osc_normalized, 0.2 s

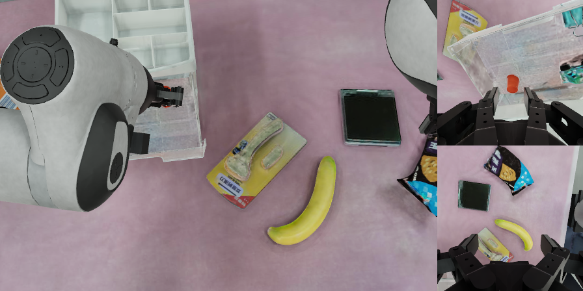R 329 -256 309, 0 -1 -100, -100 -1 0, 85. L 423 91 213, 44 -22 -87, 28 95 -10, 36. Camera 5 30 860, 45 -4 -89, -9 -100 0

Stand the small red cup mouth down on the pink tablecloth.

[0.000, 0.000, 0.000, 0.000, 0.000, 0.000, -1.00, 0.010, 0.005, -0.024, -0.035, -0.137, -0.011, 0.15]
